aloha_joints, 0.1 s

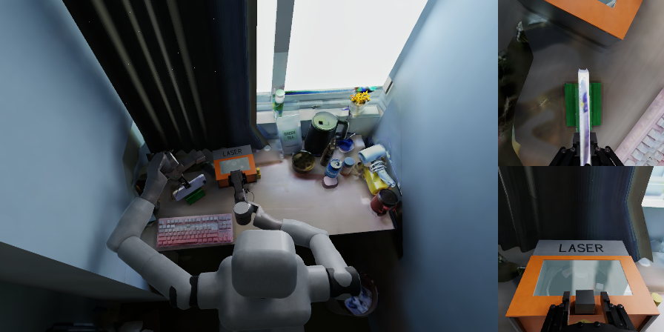R joints 40 4 -72 -79 53 13 -63, 556 80 117, 93 10 -34, 11 -99 0, 40. L joints -77 53 78 -78 -9 55 -75, 508 314 125, 10 -16 -98, -83 -56 0, 11. Camera -105 27 1335, 50 -1 -87, -5 -100 -2
[-1.348, 0.930, 1.356, -1.355, -0.166, 0.957, -1.316, 0.16, 0.692, 0.067, -1.249, -1.387, 0.923, 0.226, -1.096, 0.57]

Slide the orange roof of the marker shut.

[-1.305, 0.923, 1.345, -1.345, -0.178, 0.943, -1.275, 0.00, 0.695, 0.071, -1.252, -1.393, 0.935, 0.227, -1.088, 0.62]
